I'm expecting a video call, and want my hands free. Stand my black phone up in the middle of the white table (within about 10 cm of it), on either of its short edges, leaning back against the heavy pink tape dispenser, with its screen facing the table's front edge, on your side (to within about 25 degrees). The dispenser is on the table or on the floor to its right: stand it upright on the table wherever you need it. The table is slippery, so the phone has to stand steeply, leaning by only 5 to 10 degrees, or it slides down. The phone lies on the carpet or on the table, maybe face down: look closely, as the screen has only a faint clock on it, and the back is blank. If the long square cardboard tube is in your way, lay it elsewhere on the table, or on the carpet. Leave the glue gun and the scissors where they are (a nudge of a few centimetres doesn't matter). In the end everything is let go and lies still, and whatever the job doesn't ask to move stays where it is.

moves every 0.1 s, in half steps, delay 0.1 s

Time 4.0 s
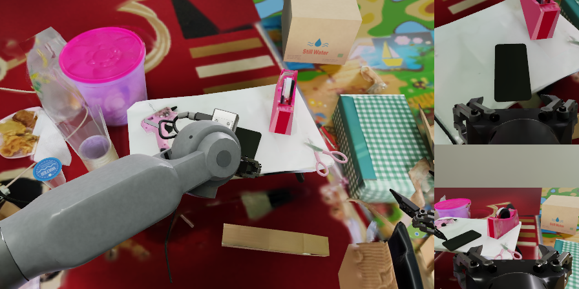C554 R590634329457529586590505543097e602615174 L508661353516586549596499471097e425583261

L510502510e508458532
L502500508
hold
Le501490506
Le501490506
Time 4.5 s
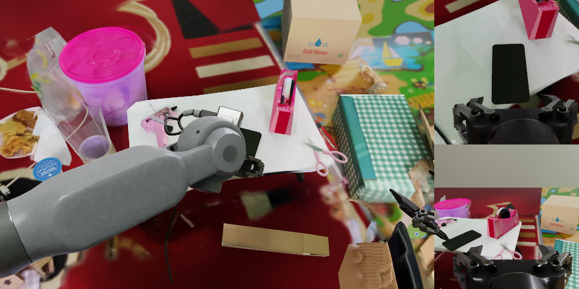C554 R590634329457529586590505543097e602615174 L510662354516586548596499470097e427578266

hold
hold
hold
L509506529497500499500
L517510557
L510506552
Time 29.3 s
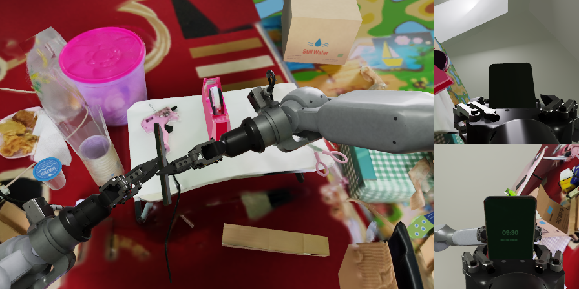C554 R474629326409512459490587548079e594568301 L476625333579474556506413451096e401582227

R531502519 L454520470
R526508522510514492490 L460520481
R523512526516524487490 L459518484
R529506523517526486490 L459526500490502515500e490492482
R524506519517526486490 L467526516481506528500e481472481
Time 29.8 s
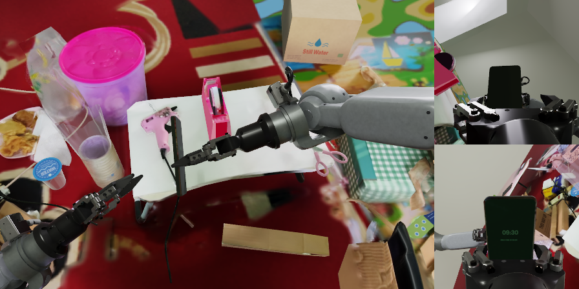C554 R480632333406521472503583555079e603564300 L466631327580477556508412453096e399581225

R521506518516526487490 L472508536482506530500
R519508519517526486490 L485508543482506530500
R520510521517528486490 L491510546482506530500
R519508519517528486490 L489514547481508531500
R519510517517526486490 L490514549481508531500
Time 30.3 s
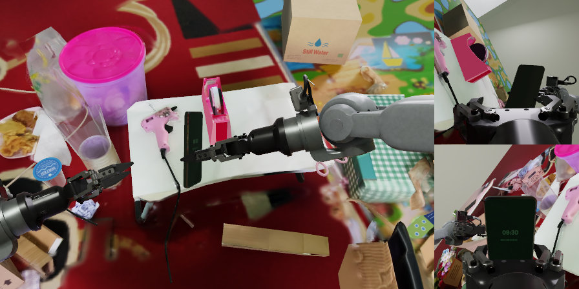C554 R486636341407538502530571564079e618558295 L460637336585511552531411468096e396573225

R517508518517526486490 L489512554482506530500
R518512520517526486490e527508483 L494506531489504517500
R517512518517526486490e521512484 L497498511
R518510520517528486490 L496506497
R515510519517526486490
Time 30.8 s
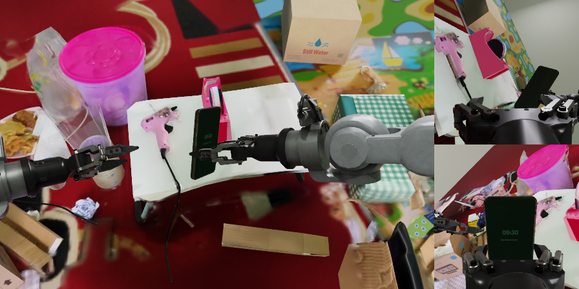C554 R492640349418548532556554563079e625557292 L459638344583530547545414475096e396568232

R513514516517526486490
R515518515517526486490 Le499484510
R510516510517524486490 Le499482510
R510516515516526484490
R509518516516526484490e461532512
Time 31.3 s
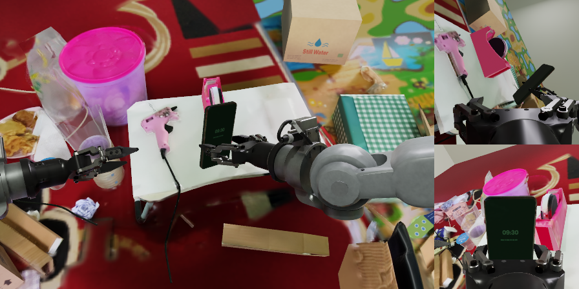C554 R498643356435550558576536554079e623559293 L459639344583531546545414476096e396567233

R506518515519524485490e455538513
R505516518517526486490
R506516524517526486490
R504522528519526485490 Le499484510
R506530531518526483490 Le500482512
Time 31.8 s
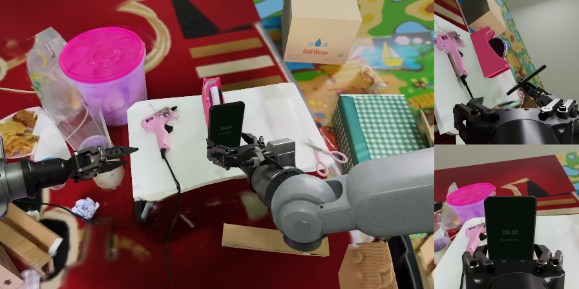C554 R504648364463545581593514534079e610567297 L459639344583530547545414476096e396566233

R495520516510514492490
R488516516505506497490e470528498
R494518522507506496490
R495520521506508494490
R493514517505506497490
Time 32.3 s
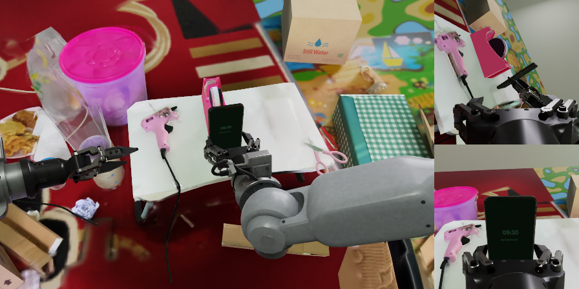C554 R505653370477541588597505523079e598574298 L459639344583531546545414476096e396564234

R493512513504504498490
R497512511504504498490 Le500486509
R496508509504504498490 Le501484511
R496508509504504498490
R494508510504504498490e485522493
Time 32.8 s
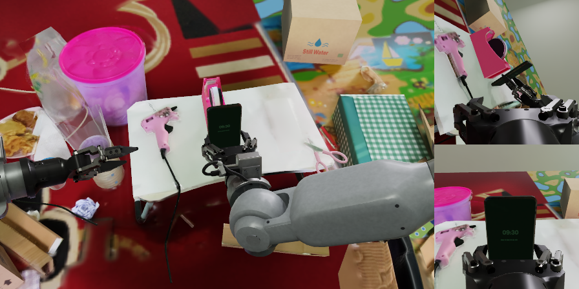C554 R504656374481539590598502520079e593577298 L459639344583530547545414476096e396563235

R495508507e489522492
R496504502
hold
R495498498
R495498498
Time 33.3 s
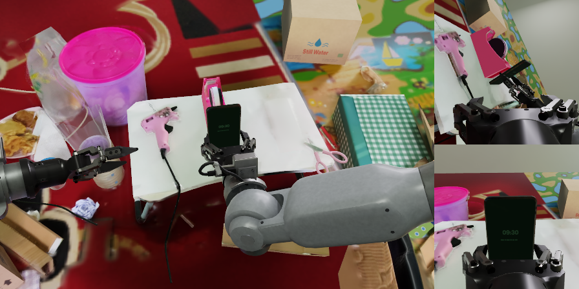C554 R504658375483538591598501518079e591580297 L458639344583530547545414476096e396563235

hold
hold
hold
hold
R500502509502500495508
R499504514502500492500
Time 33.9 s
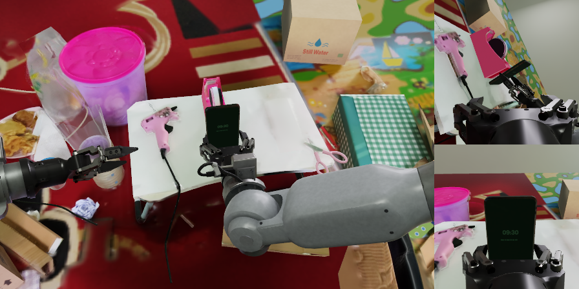C554 R504658375483538591598501518079e591580297 L458639344583530547545414476096e396562235

R498502513
R499502510
R500504512
R498506508
R497508504e502516492
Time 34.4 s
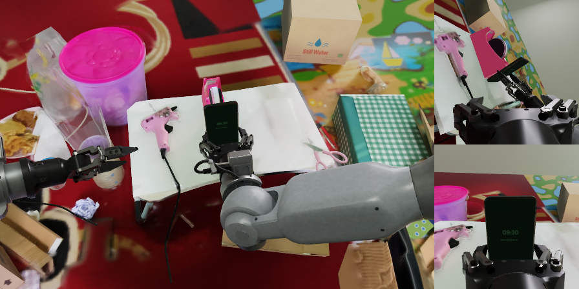C554 R504658378484537591598498518079e589580297 L458639344583530547545414476096e396562235

R498508501e504518491
R503508501
R505504504
R504506503
R503504501
